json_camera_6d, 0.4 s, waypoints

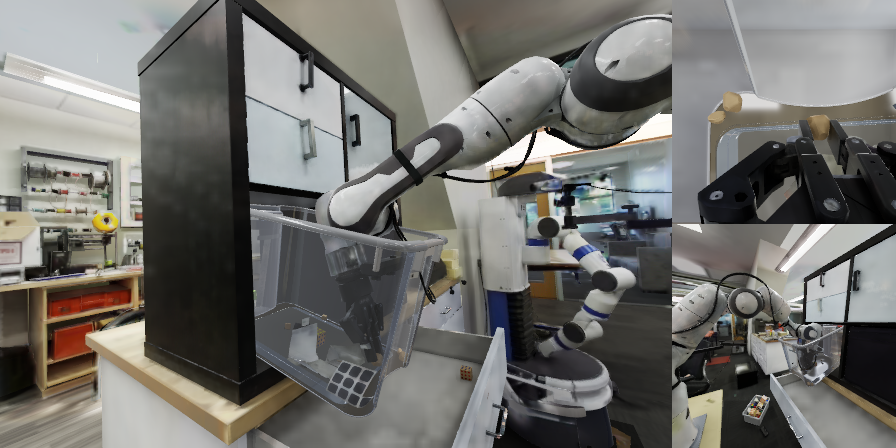R 77 261 556, 27 94 -21, -60 0 -80, 21. Camera 284, -6 -100 4
{"arm": {"position": [0.077, 0.261, 0.556], "rotation": [0.752, -0.341, -0.564, -0.601, -0.002, -0.800], "gripper": 0.021}}

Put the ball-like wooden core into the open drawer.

{"arm": {"position": [0.087, 0.068, 0.568], "rotation": [0.784, -0.172, -0.597, -0.605, 0.007, -0.796], "gripper": 0.000}}
